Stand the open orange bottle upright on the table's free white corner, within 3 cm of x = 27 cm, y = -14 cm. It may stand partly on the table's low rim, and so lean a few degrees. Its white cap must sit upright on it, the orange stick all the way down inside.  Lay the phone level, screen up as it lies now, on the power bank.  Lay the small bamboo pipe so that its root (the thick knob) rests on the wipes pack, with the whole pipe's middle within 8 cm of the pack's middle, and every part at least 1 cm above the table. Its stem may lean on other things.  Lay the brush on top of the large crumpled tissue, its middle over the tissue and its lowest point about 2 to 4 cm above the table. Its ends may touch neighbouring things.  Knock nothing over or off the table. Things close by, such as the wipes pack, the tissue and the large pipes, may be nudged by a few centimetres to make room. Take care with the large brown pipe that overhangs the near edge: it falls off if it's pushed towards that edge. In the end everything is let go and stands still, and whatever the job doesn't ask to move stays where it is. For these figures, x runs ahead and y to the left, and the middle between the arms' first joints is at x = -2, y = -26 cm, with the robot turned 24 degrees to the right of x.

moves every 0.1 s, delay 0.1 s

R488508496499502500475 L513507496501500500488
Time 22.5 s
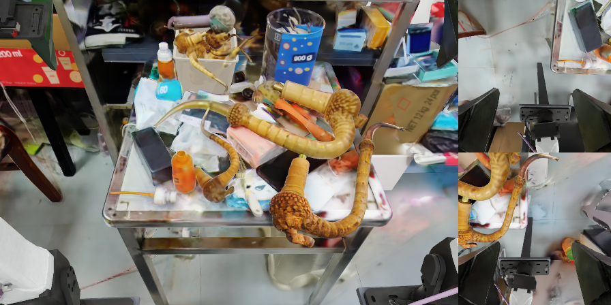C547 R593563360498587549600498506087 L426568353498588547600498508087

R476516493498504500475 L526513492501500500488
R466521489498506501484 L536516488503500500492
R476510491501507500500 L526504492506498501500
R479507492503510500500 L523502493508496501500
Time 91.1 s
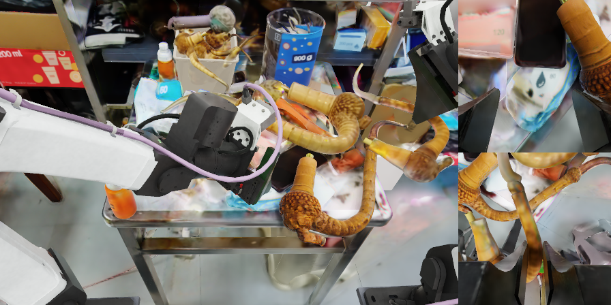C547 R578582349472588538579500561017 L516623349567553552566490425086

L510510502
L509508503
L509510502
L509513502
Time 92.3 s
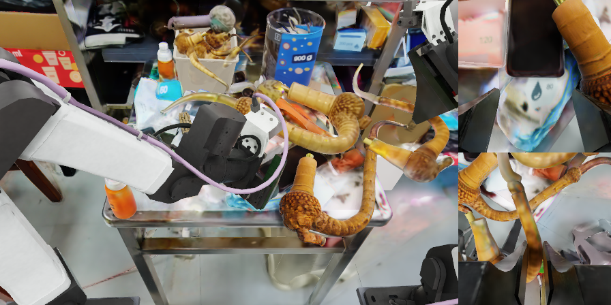C547 R578582349472588538579500561017 L520628350569551551564490424086

L504503502
L503500503
L503497503
L503496503
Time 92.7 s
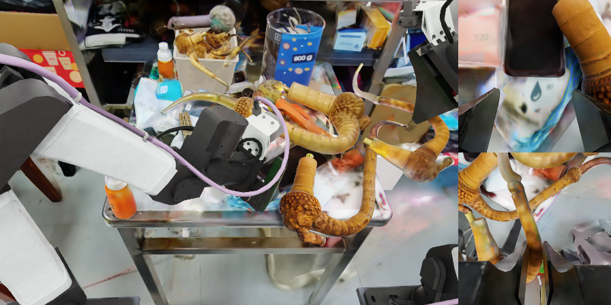C547 R578582349472588538579500561017 L521629350568552551564490424086

L502497502
hold
hold
L499502499
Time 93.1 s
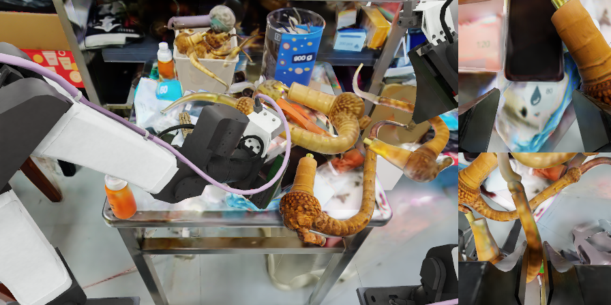C547 R578582349472588538579500561017 L522628351569551551564490424086

hold
L501502501
L502502502
L504503504500501501500
L506502505
L506502505
L506503504
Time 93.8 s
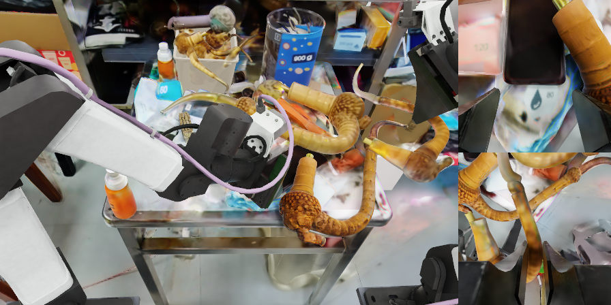C547 R578582349472588538579500561017 L523630352568552551564490424086

L506503504
L506503504
L507502505
L507502505
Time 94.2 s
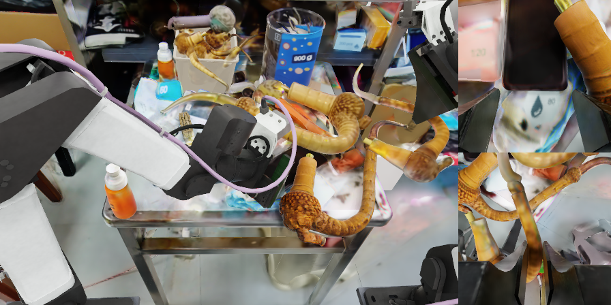C547 R578582349472588538579500561017 L524631353568553551564490424086

L507502504
L507502504
L506502503
L505502502
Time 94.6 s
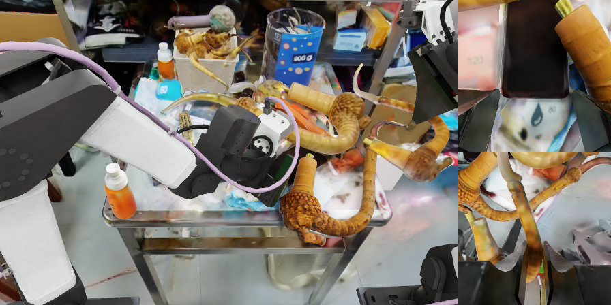C547 R578582349472588538579500561017 L526633355568553551564490424086

L504501502
L504501502
L503500502
L502500502
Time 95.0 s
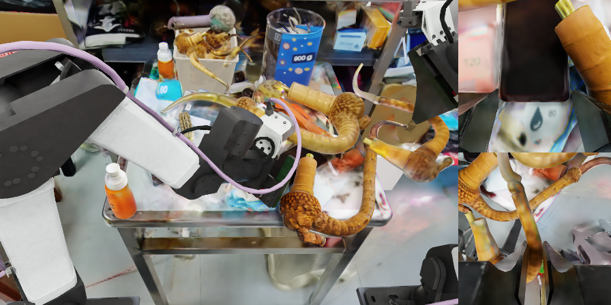C547 R578582349472588538579500561017 L527634355568552551564490424086

L501499501
L501499501
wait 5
L501499501500501500460
L501499500500501500460
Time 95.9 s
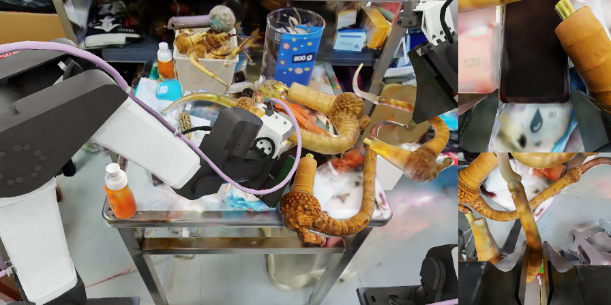C547 R578582349472588538579500561017 L527634355569552551564491423084

L501499500500500499460
L500499500500500499460
L500499500500500499460
L498497498499500501490
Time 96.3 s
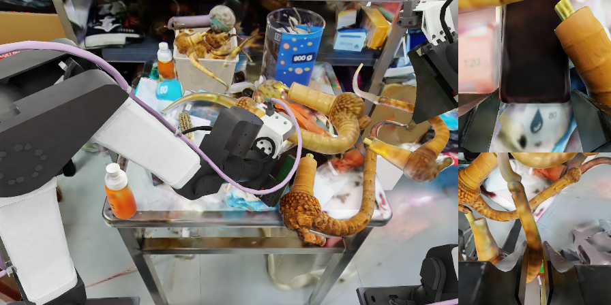C547 R578582349472588538579500561017 L527634355569552551564491423083

L495495496498500502490
L492494493497500503490
L490493491496500504490
L484493486497499503490
L479493483
L475494479499499500490
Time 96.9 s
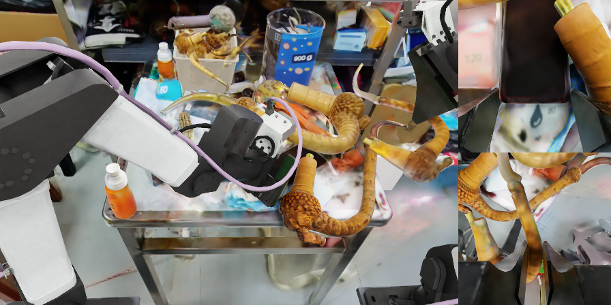C547 R578582349472588538579500561017 L526633354568554550564491424083

L472496476
L471497476500500499490
L472498478500500498490
L470498476501500497490
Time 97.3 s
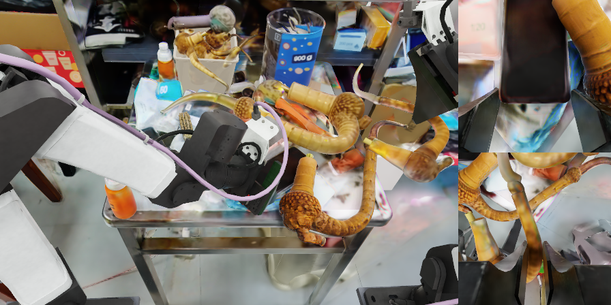C547 R578582349472588538579500561017 L519631348568553550564491424083

L469498474502500497490
L468497473502500497490
L468497474502500497490
L468496475502500497490
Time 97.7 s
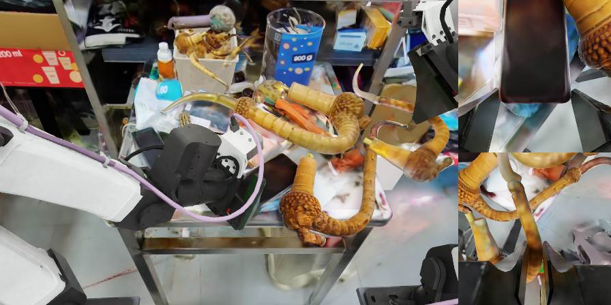C547 R578582349472588538579500561017 L511630341570550551563491423083

L468496476502500497490
L468493477502499497490
L469492479502498497490
L475478484502491497490
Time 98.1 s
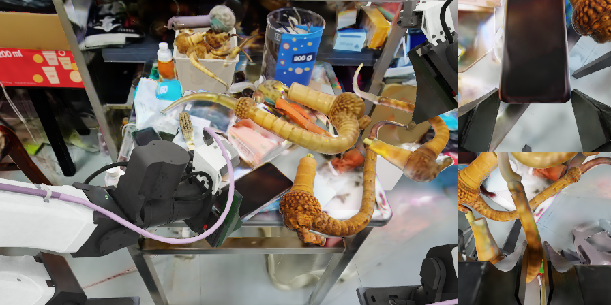C547 R578582349472588538579500561017 L502628333572547552562491422083

L479469488501485498490
L480469495499477499490
L480471503498472499490
L475477514498466499490
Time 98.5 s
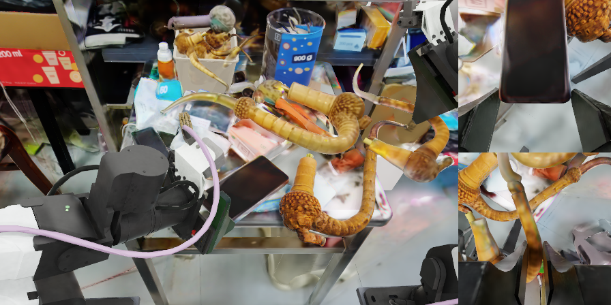C547 R578582349472588538579500561017 L499619327570542558567492426083

L470483519499463499490
L469486521500462498490
L469486521502462498490
L471487520502462497490
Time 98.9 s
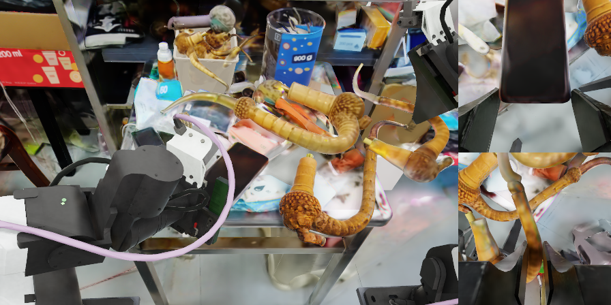C547 R578582349472588538579500561017 L494616330551545573584493446083

L471487519503462497490
L472487518504462496490
L473489517505462496490
L473491514505462497490
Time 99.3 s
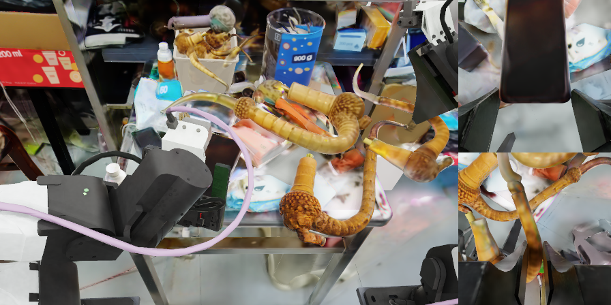C547 R578582349472588538579500561017 L490615333528547584596494471083

L473492512506462498490
L473493510506462498490
L472494509507463499490
L469495508508463501490
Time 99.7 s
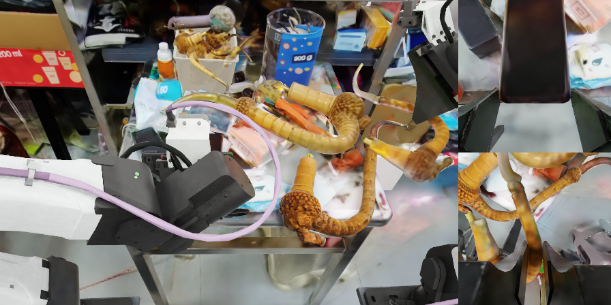C547 R578582349472588538579500561017 L489616336503548587600492501083

L467495507509464503490
L466497507509470504490
L465496507510477506490
L465495508510483507490
